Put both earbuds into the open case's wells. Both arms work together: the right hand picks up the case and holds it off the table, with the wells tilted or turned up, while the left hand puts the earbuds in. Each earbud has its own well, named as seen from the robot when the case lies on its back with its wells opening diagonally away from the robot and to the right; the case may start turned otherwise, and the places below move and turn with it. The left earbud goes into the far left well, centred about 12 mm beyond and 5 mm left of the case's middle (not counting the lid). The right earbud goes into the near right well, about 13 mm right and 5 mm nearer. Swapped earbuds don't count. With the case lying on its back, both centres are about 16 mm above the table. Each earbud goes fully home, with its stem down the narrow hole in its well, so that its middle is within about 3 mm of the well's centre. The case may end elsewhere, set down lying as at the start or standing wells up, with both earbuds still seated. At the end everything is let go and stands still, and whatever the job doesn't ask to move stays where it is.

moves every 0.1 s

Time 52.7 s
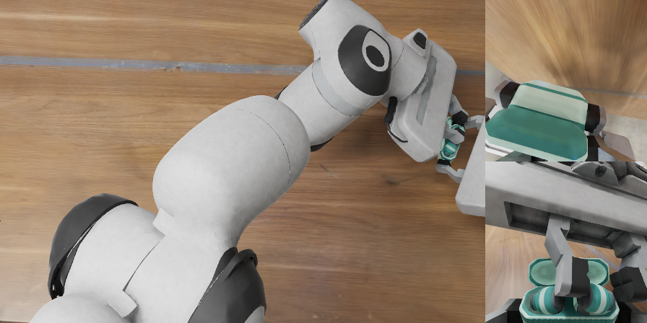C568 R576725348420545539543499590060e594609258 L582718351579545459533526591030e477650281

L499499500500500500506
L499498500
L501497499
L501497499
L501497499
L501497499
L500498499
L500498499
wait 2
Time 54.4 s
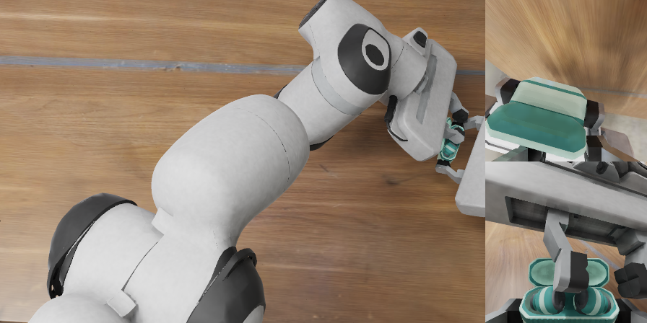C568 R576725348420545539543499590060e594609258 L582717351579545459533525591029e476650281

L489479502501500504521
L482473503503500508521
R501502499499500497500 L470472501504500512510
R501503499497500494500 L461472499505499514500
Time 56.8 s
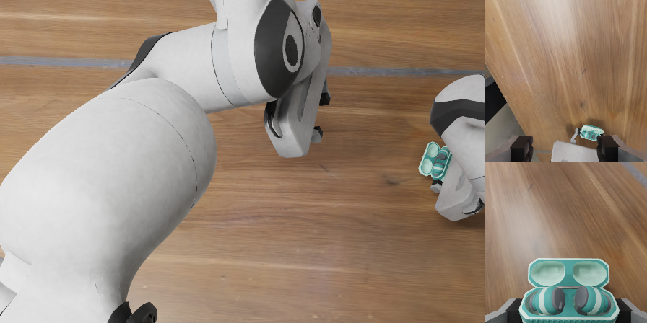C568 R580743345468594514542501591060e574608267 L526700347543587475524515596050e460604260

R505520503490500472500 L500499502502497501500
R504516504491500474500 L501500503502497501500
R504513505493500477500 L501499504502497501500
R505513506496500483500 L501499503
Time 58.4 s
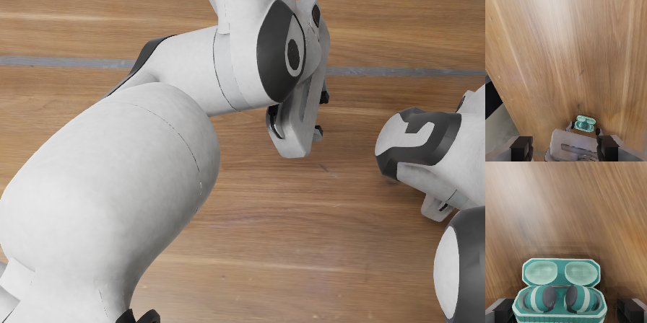C568 R580751345495600501542501591076e560612273 L525699347543588478521514597050e460604259

R503506505
R502503503
R502501502
hold
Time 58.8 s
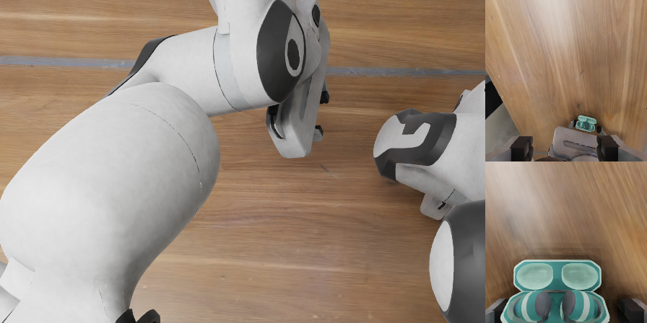C568 R581752346497600501542500591076e560614275 L526699347543588478521514597050e460604259

R501498500
R500498499
R499498498
R499498498
R499498498
R499498498
R499498498
R499498498
R499498498
R499498498
R499498498
R499475498
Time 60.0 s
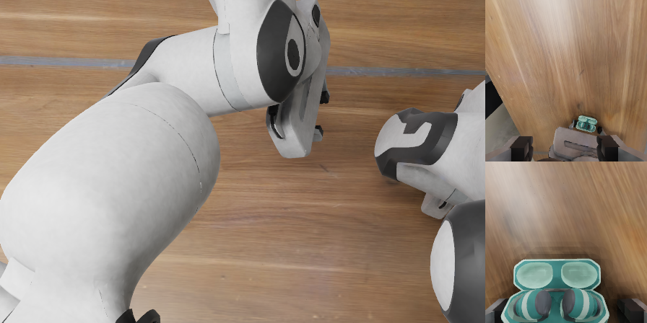C568 R581752346497600502542500591076e560613274 L526699347543588478521514597050e460604259

R499452498
R499440497
R497436495
R496455493
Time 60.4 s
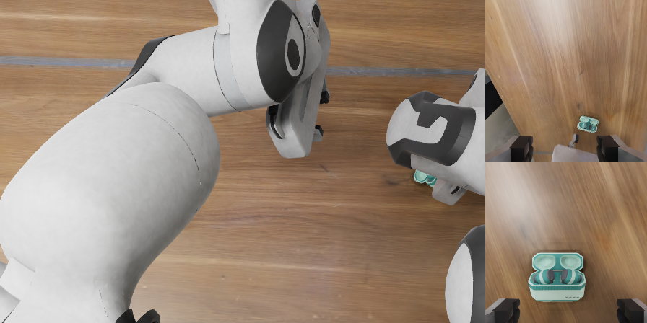C568 R582737348497600503542498591076e560606267 L526699347543588478521514597050e460604259

R495476491
R496493491
R497502493
R497504495
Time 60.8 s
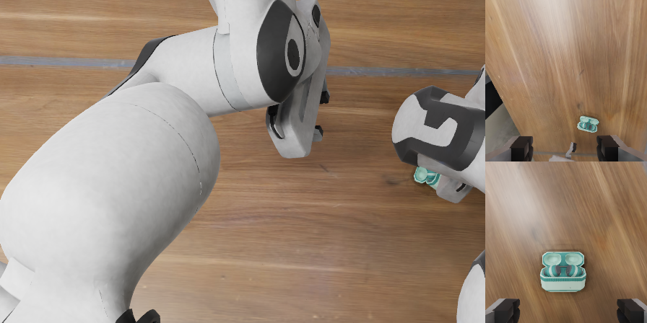C568 R582732347497600503542499591076e560602263 L526699347543588478521514597050e460604259

R498503497
R498502499
hold
hold
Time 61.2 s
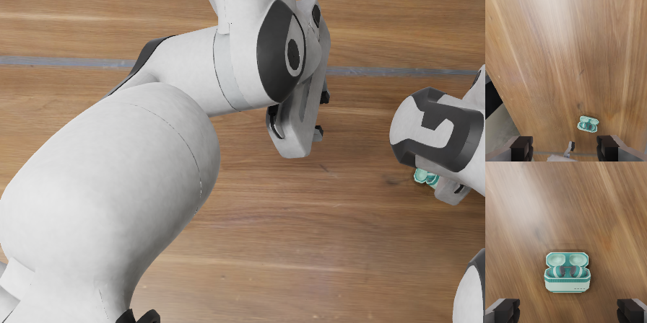C568 R581733346497600502542500591076e559602263 L526699347543588478521514597050e460604259

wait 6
R500500502
hold
hold
hold
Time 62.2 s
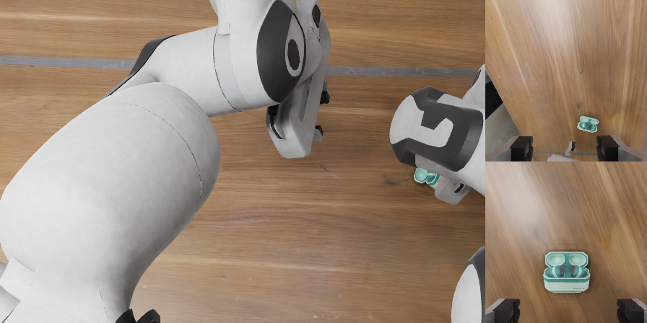C568 R581733346497600501542500591076e559603263 L526699347543588478521514597050e460604259

hold
hold
hold
hold
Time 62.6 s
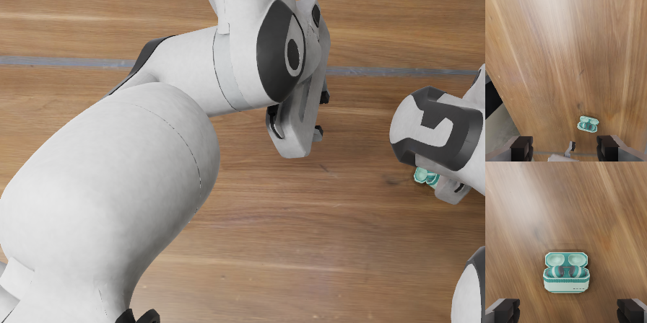C568 R581733346497600501542500591076e559603263 L526699347543588478521514597050e460604259

hold
hold
hold
hold
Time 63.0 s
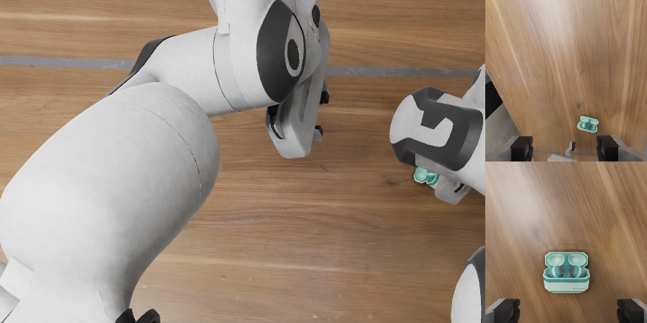C568 R581733346497600501542500591076e559603263 L526700347543588478521514597050e460604259

hold
hold
hold
hold
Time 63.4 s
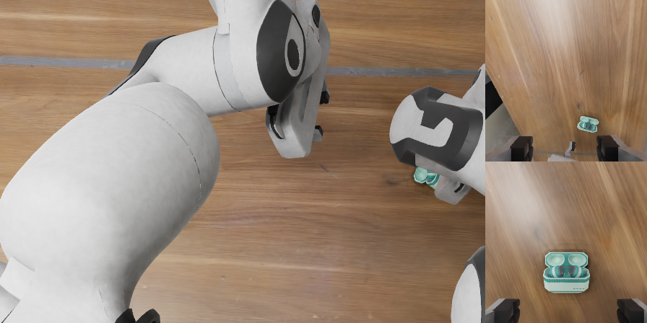C568 R581733346497600501542500591076e559603263 L526700347543588478521514597050e460604259

done
